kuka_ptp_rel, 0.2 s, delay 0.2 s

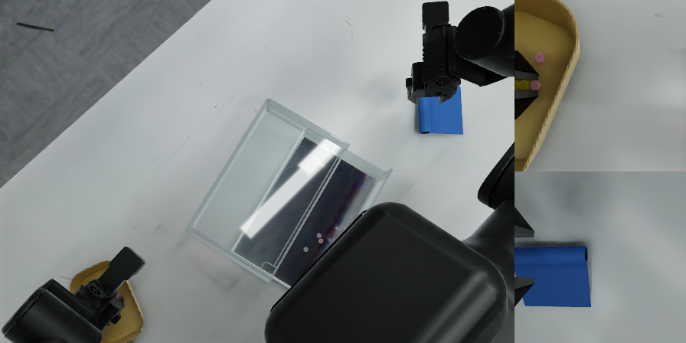R joints 32 -104 26 -124 -155 -6 -49, 166 -448 88, -18 -17 -97, -70 -67 25, 40. L joints -88 53 -138 -109 40 41 -17, 326 313 29, 0 0 -100, -100 -9 0, 10. Camera 192 27 1030, 12 -11 -99, -70 -71 0

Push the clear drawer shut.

R: GRIP(39.5)
L: PTP_REL {A1 0.03, A2 -0.02, A3 0.03, A4 0.03, A5 -0.03, A6 0.03, A7 -0.08}
L: GRIP(24.1)
